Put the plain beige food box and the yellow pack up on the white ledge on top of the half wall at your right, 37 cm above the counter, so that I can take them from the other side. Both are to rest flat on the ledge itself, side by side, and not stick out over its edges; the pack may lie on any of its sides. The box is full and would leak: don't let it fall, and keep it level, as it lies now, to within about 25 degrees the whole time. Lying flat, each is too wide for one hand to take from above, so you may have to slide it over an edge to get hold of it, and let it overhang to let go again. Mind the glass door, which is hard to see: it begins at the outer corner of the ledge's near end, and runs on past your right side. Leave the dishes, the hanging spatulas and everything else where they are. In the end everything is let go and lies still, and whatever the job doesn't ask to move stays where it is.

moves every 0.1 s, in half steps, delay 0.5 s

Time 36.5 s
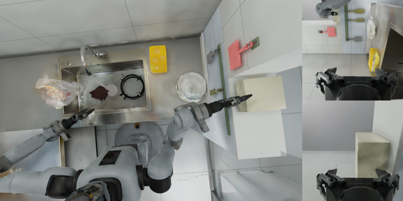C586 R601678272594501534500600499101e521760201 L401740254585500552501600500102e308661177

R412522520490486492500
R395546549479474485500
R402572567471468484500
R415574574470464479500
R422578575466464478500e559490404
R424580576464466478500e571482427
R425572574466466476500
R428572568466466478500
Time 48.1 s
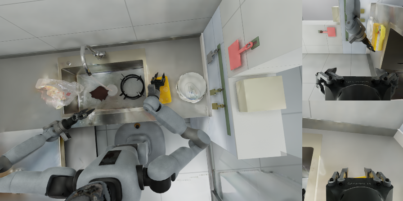C586 R505783319522559578597476491043e560739204 L401740254585500552501600500102e308661177

R507504497
R509504498
R509504498
R509504498
R509504498
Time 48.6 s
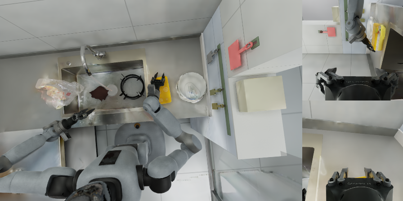C586 R504783319522559578597476491043e551749195 L401740254585500552501600500102e308661177

R508504500
R508504500
R508504500
R508504500
R508504500
R506504499
R506502499
R506502499
R504506499495500497500
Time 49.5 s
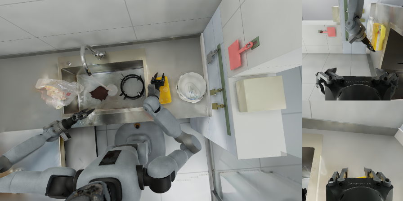C586 R504784319521560577597477491043e551749195 L401740254585500552501600500102e308661177

R502508500489502494500
R506506460493498494500e550460517
R513504419e570452470
R517506393498494498500
R511506390496492499500
R513506390498494500500e568434449
R517504391498494500500e567426455
R516504399497494497500
R514504407498494498500
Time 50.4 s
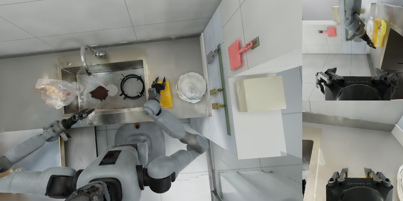C586 R507784309523562575596475492043e560741195 L401740254585500552501600500102e308661177

R508504434
R505506456
R502504480
R500504490
R499502496
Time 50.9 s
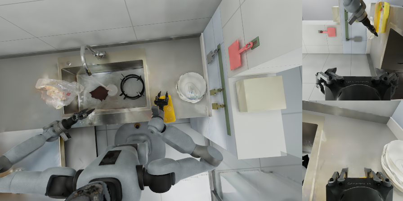C586 R511784282519562576597475496043e575726182 L401740254585500552501600500102e308661177

hold
hold
hold
R500474502
R499446504
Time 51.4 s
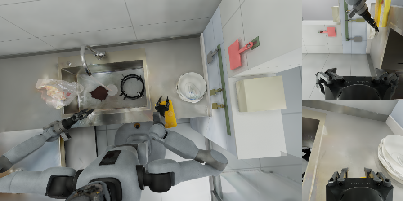C586 R512784277519562576597474497043e579721179 L401740254585500552501600500102e308661177

R518410522520504494517
R537386539538510486517
R543412509540508476529
R540436484537504469520e495506458
R532460447524498462520e499494447
R530466429517494457511
R520468418510488453510
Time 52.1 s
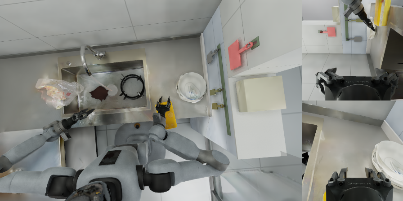C586 R515774277523557579595470494051e580719178 L401740254585500552501600500102e308661177

R517472414506486452506e499462408
R517472410506488454507e495456399
R521476410504490452500
R519474412504490452506
R518472414504488452500e486430413
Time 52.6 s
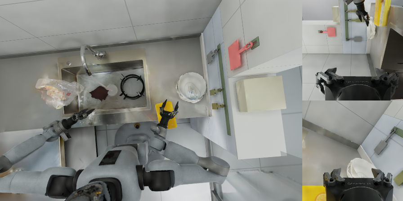C586 R525760266535523591578439485084e581714167 L401740254585500552501600500102e308661177

R519474410504488452506
R521474410505488450500
R515480409505486450506e463422414
R512488408505486450500e449428411
R490542422498488461500
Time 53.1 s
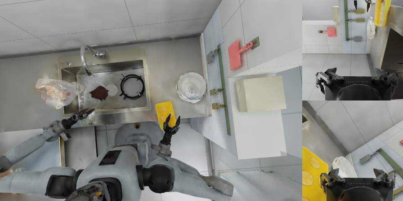C586 R529753243529504596546412490093e579700145 L401740254585500552501600500102e308661177

R467586442496486472500
R448606466495486485500
R445616482495488493500e438582456
R445604490497490495500e430576454
R455598492497492495500
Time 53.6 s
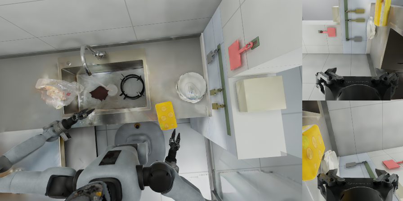C586 R531751221517493598510401491099e572686127 L401740254585500552501600500102e308661177

R467564499498492498500
R479536504e461526479
R488510508e468510477
R500498508
R500492508
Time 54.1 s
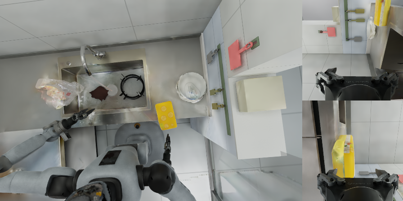C586 R519778212506499600500400499100e559700117 L401740254585500552501600500102e308661177

R498492508
R498492510
R498490510
R498492508
R499494506
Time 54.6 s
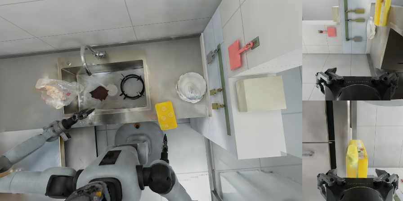C586 R515787211504501600499400501100e553706115 L401740254585500552501600500102e308661177

R499498504
hold
hold
hold
hold
R499500514500502500500
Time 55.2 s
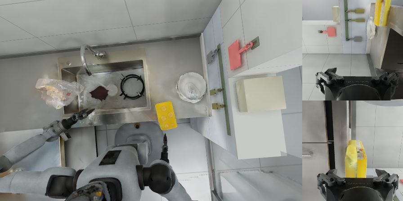C586 R515786212503500600499400500100e553707115 L401740254585500552501600500102e308661177

R498500528500504500500
R496498548500508500500e463516482
R495500562500510500500e450524477
R501496564502514500500
R500496559502512498500
R495496542502506500500
R496496526e459510483
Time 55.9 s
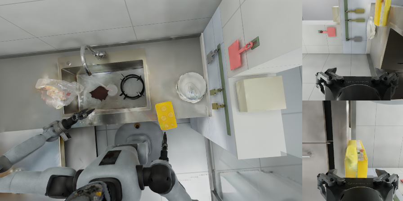C586 R514786216505500600499400500100e552709115 L401740254585500552501600500102e308661177

R497500512500502500460e453500473
R509502504498506500460
R504502501498502500460
R502502498498500500460
R503506497498500500460
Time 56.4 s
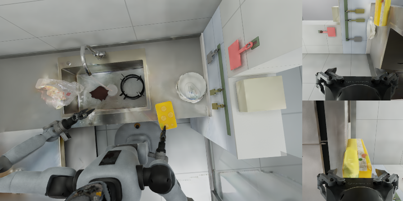C586 R513786229512499599499400499100e544715112 L401740254585500552501600500102e308661177

R503506497498500500460e493498494
R503506497498500500460e493498494
R501506496
R501504496
R500504498
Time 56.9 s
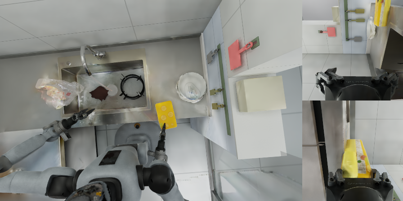C586 R513785231514499599499400499065e538715110 L401740254585500552501600500102e308661177

R500504498
R500504498
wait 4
R500490498
R500476498
R505450507
R506426520e494456478
R513410535508500502490e491458478
R518398549512500501490
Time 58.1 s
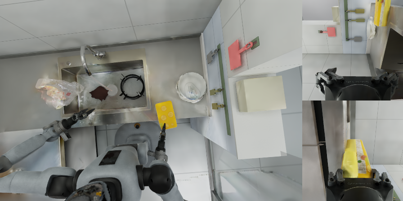C586 R514785231513499599499400499064e537714109 L401740254585500552501600500102e308661177

R513414544513498499490
R505432532511498498490e486486489
R500456520508500500490e478494487
R499462514510500500490
R495466513510498500490
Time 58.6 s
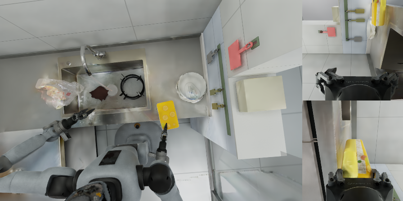C586 R517778232514505599499400505064e537706105 L401740254585500552501600500102e308661177

R495466513510498500490
R495466513510498500490
R495466513510500500490
R496476511508500500490
R496484507
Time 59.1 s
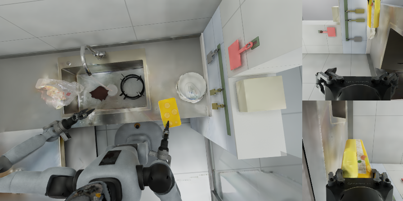C586 R519772235514504599499400505064e537703104 L401740254585500552501600500102e308661177

R497492503
R500496502
hold
hold
hold
hold
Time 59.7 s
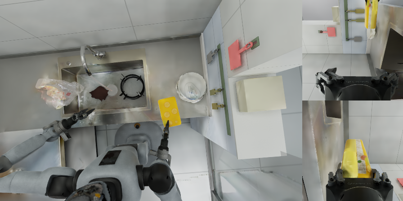C586 R518768237514500599499400500064e538703104 L401740254585500552501600500102e308661177

hold
R508482520498496500490
R515464542498494502490
R527434573498492502490e538482512
R535418593496488501490e547480520
R542400601498488500490
R537398602500486500490
R535402602500486500490
R535402604498486500490
R536394600498486498490
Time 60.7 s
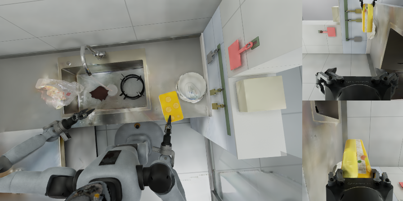C586 R523758250508504600500400504064e545701108 L401740254585500552501600500102e308661177

R537386594500486498490
R540378578502488498490
R545370567502490498490
R546364543502494498490e521500525
R548358525503496497490e513504517
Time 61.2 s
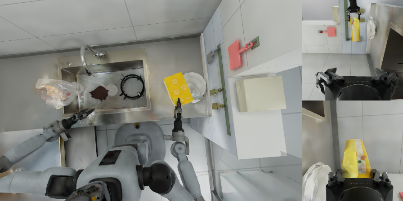C586 R533736276496509600502400509064e560700118 L401740254585500552501600500102e308661177

R546360496
R544358475
R549366451506504499490
R551372435508506500490
R560390419508510500490
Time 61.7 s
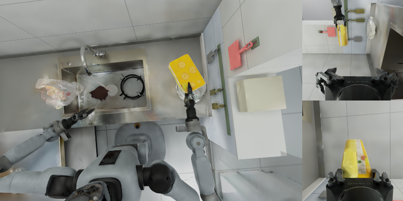C586 R541709289487510599502401510064e567701126 L401740254585500552501600500102e308661177

R567404408508510500490
R578424396508512500490
R585436389512516501490
R589456382512516503490e406550463
R588468378512516503490
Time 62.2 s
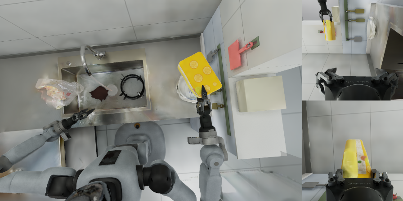C586 R551675276487507599502400507064e559707120 L401740254585500552501600500102e308661177

R588476376514516503490
R587482373514516503490
R588488374512516503490
R588490376512518503490e456546515
R589502382507520504490e471554529
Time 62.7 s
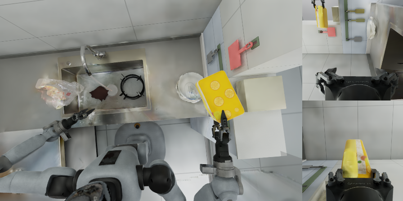C586 R566663252495501600501400501064e541715111 L401740254585500552501600500102e308661177

R585508389508522502490
R585526402503526503490
R584540412499528504490e483544531
R580550425495530503490e495552544
R575546434498530502490
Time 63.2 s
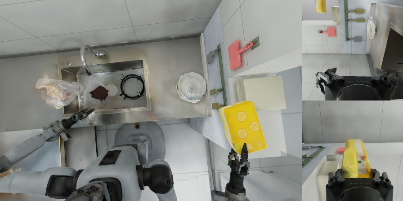C586 R585662222509493599500400493064e523726110 L401740254585500552501600500102e308661177

R570552439496528501490
R572556442494530501490
R551554464498524502490e495550554
R530552484504514501490e494556566
R512538503506508499490
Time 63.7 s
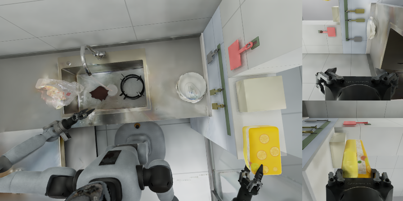C586 R608674199536497593499400497064e517738119 L401740254585500552501600500102e308661177

R504530509506504499490
R498516510
R498510508e505520534
Re509514526
R500496502
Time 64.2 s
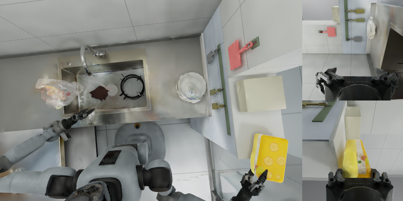C586 R620688190553501585499400501064e514747128 L401740254585500552501600500102e308661177

R500496498
R500496498
hold
hold
hold
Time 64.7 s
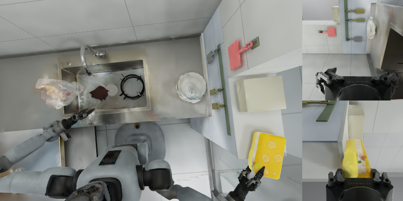C586 R620692192554499584498400499064e513752136 L401740254585500552501600500102e308661177

hold
hold
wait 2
R500500500500502500538
R500500500500502500538
R500502502500500500533
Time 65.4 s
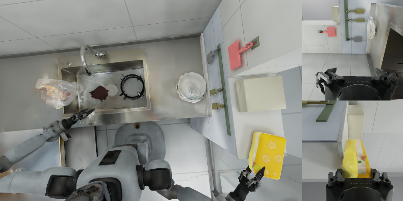C586 R620692192554498584498400499064e513752136 L401740254585500552501600500102e308661177

R502510500498500502514
R502510498
R502506500
R502506500
R500504500
R508502483
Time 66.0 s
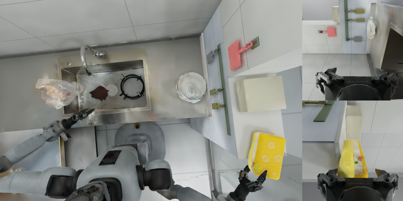C586 R620690192554497584497400498101e513752136 L401740254585500552501600500102e308661177

R513502468
R523500441
R530500427
R534486428
R532472437
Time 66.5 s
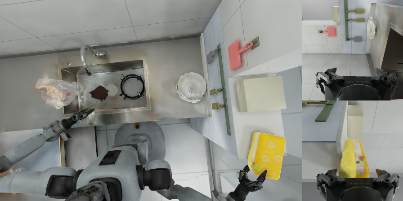C586 R620691191554498584498400499101e514751135 L401740254585500552501600500102e308661177

R523444470
R517426497498502502500
R511446535
R509476555
R508494565e518504510
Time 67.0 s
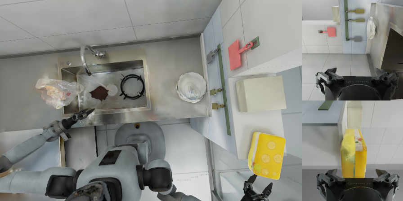C586 R626690178554498584498400499101e516747129 L401740254585500552501600500102e308661177

R506496567e516502510
R505498564
R505496560
R501496543
R498496528
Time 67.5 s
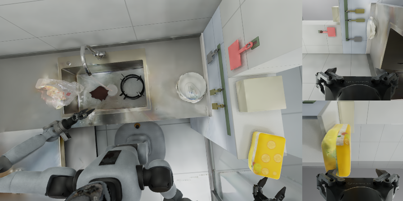C586 R631679183555499583499400500101e525741124 L401740254585500552501600500102e308661177

R499496512
R498496508
R499496504
R497496503
R498498502
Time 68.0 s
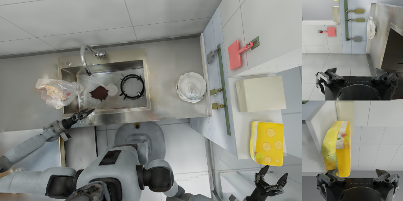C586 R633680194555499584499400500101e528742127 L401740254585500552501600500102e308661177

hold
hold
hold
R502500511
R503500523
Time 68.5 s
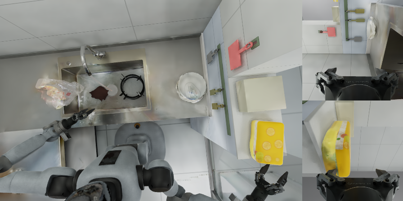C586 R633679195554499584498400500101e529743128 L401740254585500552501600500102e308661177

R504500538
R505498544
R501498533e510498502
R500500520e505496497
R502504509
R502502502
R494494480
R486488460
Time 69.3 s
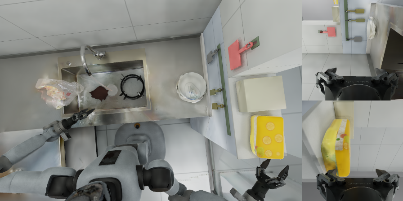C586 R634679202554499584498400500101e531743130 L401740254585500552501600500102e308661177

R482482433
R479478416
R486482432e474472458
R495490456e482478470
R498498479
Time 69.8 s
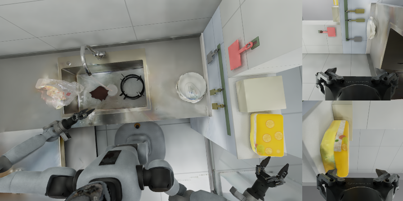C586 R632677201553498585498400499101e530742128 L401740254585500552501600500102e308661177

R502500490
R501502496
R501500496
R501500496
R501500496
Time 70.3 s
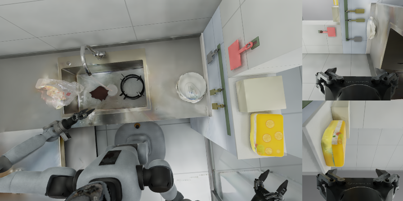C586 R628674189554499584498400500101e525738121 L401740254585500552501600500102e308661177

hold
hold
hold
hold
hold
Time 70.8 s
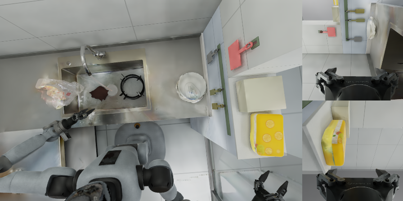C586 R628673188554499584498400500101e525738121 L401740254585500552501600500102e308661177

hold
hold
hold
hold
hold
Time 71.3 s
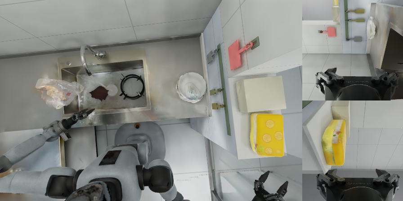C586 R628673188554499584498400500101e525738120 L401740254585500552501600500102e308661177

hold
hold
hold
hold
hold
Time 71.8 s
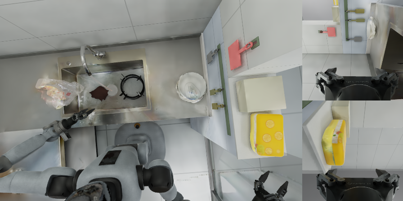C586 R628673188554499584498400500101e525738120 L401740254585500552501600500102e308661177

done
